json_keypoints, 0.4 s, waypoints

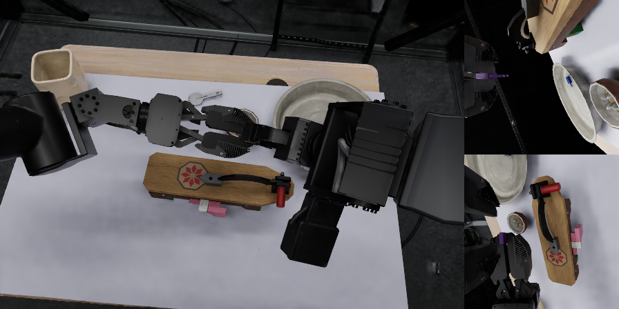R 416 -17 237, 44 33 -83, 5 92 39, 40. L 440 19 200, -3 -98 -20, 92 -11 38, 7. Camera 155 21 759, 41 3 -91, 7 -100 0
{"right": {"points": [363.2, -57.2, 336.9, 414.4, -44.8, 225.0, 417.3, 10.0, 248.3]}, "left": {"points": [444.1, 136.3, 224.2, 452.8, 17.3, 205.4, 427.5, 20.3, 195.0]}}

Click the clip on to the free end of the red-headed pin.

{"right": {"points": [363.1, -57.1, 336.4, 414.1, -45.1, 224.3, 417.2, 10.1, 247.7]}, "left": {"points": [454.1, 129.8, 218.1, 451.7, 10.8, 199.8, 433.5, 14.0, 192.1]}}
